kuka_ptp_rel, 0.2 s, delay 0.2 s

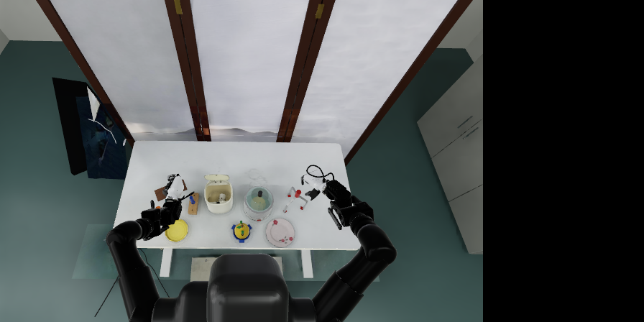R joints 115 -44 -60 78 -53 -6 12, 486 -300 195, -10 49 -87, 98 20 0, 41, tips -53 122 179, -56 183 195, -58 128 143, -77 133 132, -96 140 122. L joints -82 27 40 -71 124 -10 34, 549 330 84, 37 60 -71, 73 -66 -17, 14, tips 38 119 197, 41 171 209, 43 126 150, 65 130 145, 85 133 139. Camera 22 -6 1269, 49 -1 -87, 0 -100 1

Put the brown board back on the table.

R: GRIP(47.2)
L: PTP_REL {A1 3.01, A2 -2.46, A3 -0.44, A4 5.17, A5 0.22, A6 1.55, A7 -0.16}
L: GRIP(0.0)
